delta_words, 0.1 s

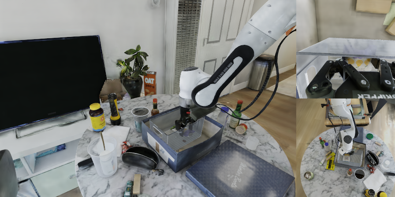R 188 542 663, 3 100 -2, -82 1 -57, 64. Camera 587, -1 45 89, 100 2 0

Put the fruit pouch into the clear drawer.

R left 7 down 13 away 2 tipaway 1 cw 1 tipleft 1 close 40
